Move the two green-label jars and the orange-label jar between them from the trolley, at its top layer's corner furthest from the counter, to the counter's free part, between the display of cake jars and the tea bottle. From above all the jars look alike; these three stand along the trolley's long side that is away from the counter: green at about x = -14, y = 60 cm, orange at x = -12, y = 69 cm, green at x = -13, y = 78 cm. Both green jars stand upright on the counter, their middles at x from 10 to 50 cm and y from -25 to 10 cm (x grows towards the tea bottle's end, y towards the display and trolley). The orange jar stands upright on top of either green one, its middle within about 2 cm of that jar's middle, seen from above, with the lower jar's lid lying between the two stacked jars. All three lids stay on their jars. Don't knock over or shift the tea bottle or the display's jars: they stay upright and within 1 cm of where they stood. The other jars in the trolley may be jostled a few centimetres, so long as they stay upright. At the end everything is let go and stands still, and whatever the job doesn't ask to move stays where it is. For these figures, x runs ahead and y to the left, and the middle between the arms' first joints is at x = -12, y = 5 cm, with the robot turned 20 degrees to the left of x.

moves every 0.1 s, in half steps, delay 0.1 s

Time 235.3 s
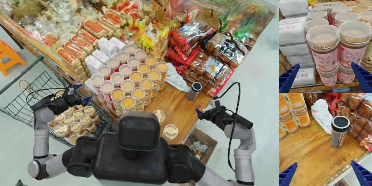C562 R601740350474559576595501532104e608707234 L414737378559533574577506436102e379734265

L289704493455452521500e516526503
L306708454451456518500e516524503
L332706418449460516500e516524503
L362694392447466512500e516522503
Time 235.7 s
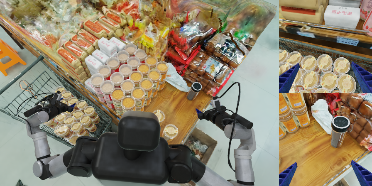C562 R601740350474559576595501532104e608707234 L376773376529561574592504461102e382738266

L393674378448472508500e514518505
L421648377454478505500e512516503
L448616390462484505500e512514501
L469582412470488502500e508510501
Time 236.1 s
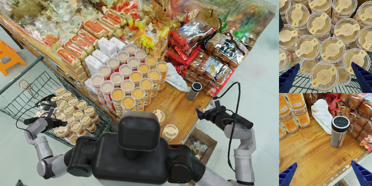C562 R601740350474559576595501532104e608707234 L352810352509586551598501480102e385742266

L486546447482492499500e504506502
L495518480494498500500e502502502
L500504498
hold
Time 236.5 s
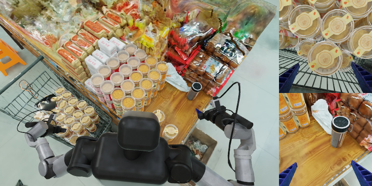C562 R601740350474559576595501532104e608707234 L347821340506592538599500485102e386744267

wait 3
L498512502
L498524506
L501528508
L501528508
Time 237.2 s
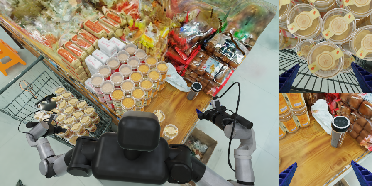C562 R601740350474559576595501532104e608707234 L347824340506592539599500485102e386744268

L500522506
L502522502
L500526502e494494506
L502530500e493494509
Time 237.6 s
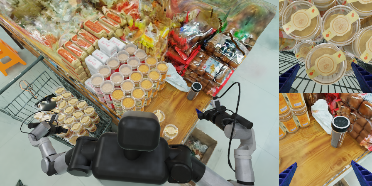C562 R601740350474559576595501532104e608707234 L347828341505592539599501485102e387745270

L498528496
L500524498
L500514502
L502510502
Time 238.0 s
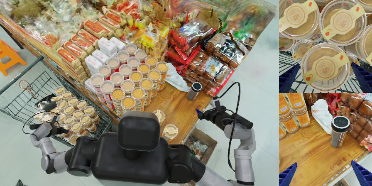C562 R601740350474559576595501532104e608707234 L347834341506592538599501485102e386745272

L500506502500498498460
L500502502500500498460e494494500
L500500502500500500460e494492496
L500500498500500502460
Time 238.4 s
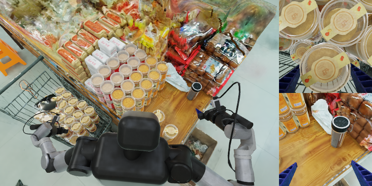C562 R601740350474559576595501532104e608707234 L347835341506592538599499485088e386745274

L498500498500500500460
L498500500500500500460
L500456500500514500490
L500410500500528500490
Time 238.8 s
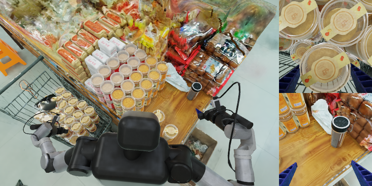C562 R601740350474559576595501532104e608707234 L348834341507592538599499483088e385744273

L492430507502518502490
L496478506
L502502498
hold
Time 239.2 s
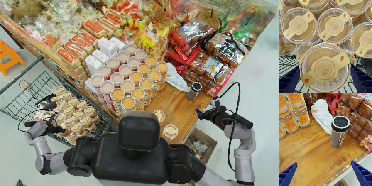C562 R601740350474559576595501532104e608707234 L347825341511592537596500473088e382740270

hold
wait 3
L500468500500504500490
L500440500500506500490
L496406502502510502490
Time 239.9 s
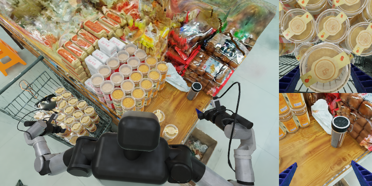C562 R601740350474559576595501532104e608707234 L348821341512592537596499472088e381738269

L500392500502512502490
L518396495500518502490
L539410487500524502490e481452463
L562428495500532500490e486462471
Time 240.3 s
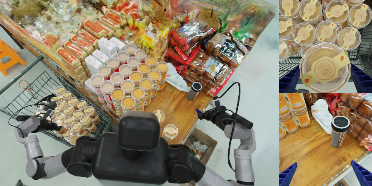C562 R601740350474559576595501532104e608707234 L349803341515592536593499463088e377731265

L577442504500536502490
L586444518502538500490
L586442522502538500490
L584442526502538502490
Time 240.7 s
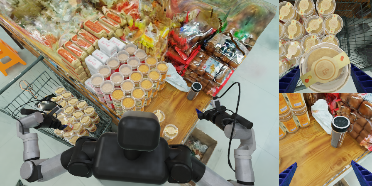C562 R601740350474559576595501532104e608707234 L365790341524592531581499441088e375725261

L586442528502538502490
L586444528500538500490
L586444526500540500490
L586444526500540500490
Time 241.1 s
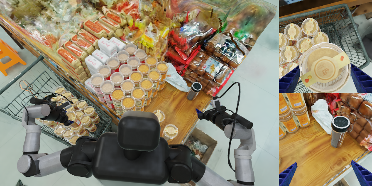C562 R601740350474559576595501532104e608707234 L385776346532592522559499419088e372719269

L588444528502538500490e486450555
L588444528502538500490e488444559
L584446526500538502490
L588444522500536502490
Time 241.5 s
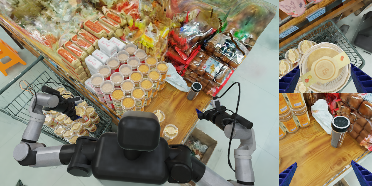C562 R601740350474559576595501532104e608707234 L404765352537592513534499406088e370710281

L592440517502536500490
L595440507502530500490
L594440499502524500490
L595440485500516500490
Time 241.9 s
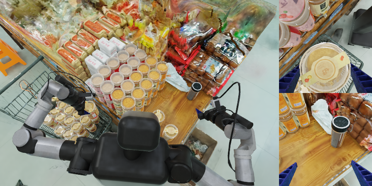C562 R601740350474559576595501532104e608707234 L423752354539592504511499401088e371700294

L592440475502510500490
L585440462502504502490
L581440454502498502490
L576440446502492500490e511458517
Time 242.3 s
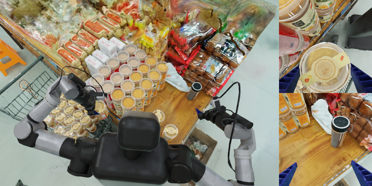C562 R601740350474559576595501532104e608707234 L442740347539592502507499400088e374693302

L576440442502490500490e516458521
L574440442504488502490
L574438440504490500490
L574440440504490500490
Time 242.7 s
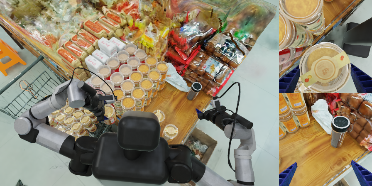C562 R601740350474559576595501532104e608707234 L455729336538592505517499401088e377686307

L574440442502490500490
L565446451504492500490
L553456462504494500490
L529476480
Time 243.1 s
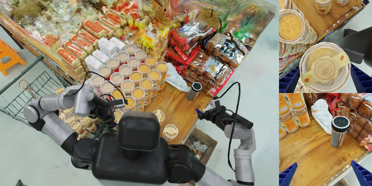C562 R601740350474559576595501532104e608707234 L471717323538592509526499403088e388679320

L510492495e506482498
Le497490492
hold
hold
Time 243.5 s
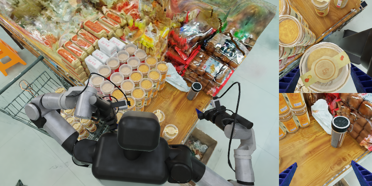C562 R601740350474559576595501532104e608707234 L473715321538592510526500403088e392675322

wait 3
L512496503498502498490e509498507
L541488509493506492490e526500524
L580484518489512487490e551502544
L612486528487518487490e576500557
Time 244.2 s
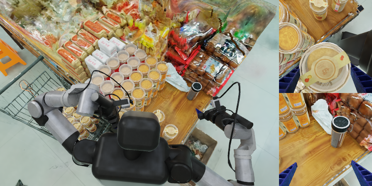C562 R601740350474559576595501532104e608707234 L479714323541591506523496403088e396676326

L635498536487520489490e601496561
L648516543489516493490e618494555
L650538545496514500490e628492545
L640560548504512506490e632490528
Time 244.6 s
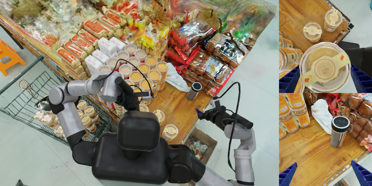C562 R601740350474559576595501532104e608707234 L504714330548588495510488401088e414675336

L620574547511510511490e623490513
L594574545513508513490e608492502
L567560539515506511490e582494496
L538536529511502507490e548498494
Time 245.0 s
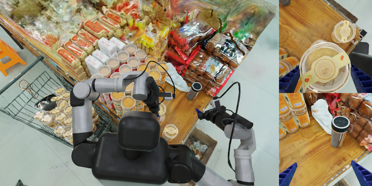C562 R601740350474559576595501532104e608707234 L531729340541591497501497400088e440674340

L515514511e520498497
L502502504
hold
hold
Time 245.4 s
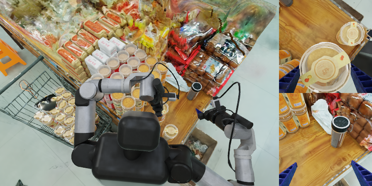C562 R601740350474559576595501532104e608707234 L535732342539592500501500400088e446673340

hold
L500510500
L500522500
L498522500
L498516498
L500508498500500500516
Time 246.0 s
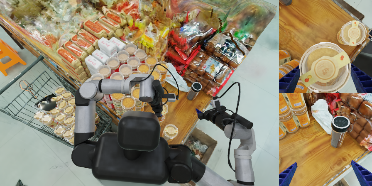C562 R601740350474559576595501532104e608707234 L534735342539592500501500400088e445674340

L500504500500500500516e500512504
L500500500500500500513e500512504
L500502496
hold
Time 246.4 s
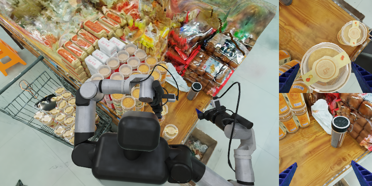C562 R601740350474559576595501532104e608707234 L535736343539592501501500400102e445676340

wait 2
L500482500
L500460500
L498432500
L494420500
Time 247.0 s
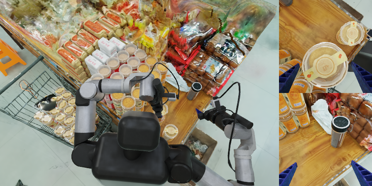C562 R601740350474559576595501532104e608707234 L534731342538592500500499400102e446674340

L492426505
L492442503e504494498
L496468502e504506502
L502490498
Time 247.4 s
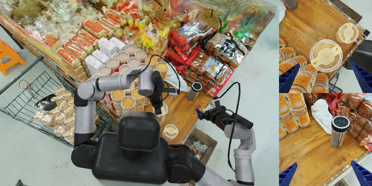C562 R601740350474559576595501532104e608707234 L532718342538592501501500400102e446670338

hold
hold
hold
hold
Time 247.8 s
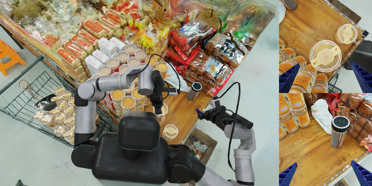C562 R601740350474559576595501532104e608707234 L533718342539592500501500400102e447670338

hold
hold
hold
hold
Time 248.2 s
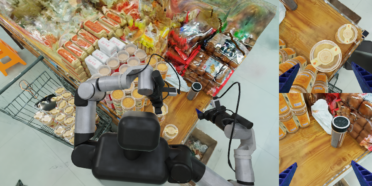C562 R601740350474559576595501532104e608707234 L533717342539592500501500400102e447670338

hold
hold
hold
hold
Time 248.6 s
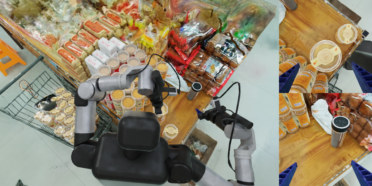C562 R601740350474559576595501532104e608707234 L533717342539592500501500400102e447670338

done
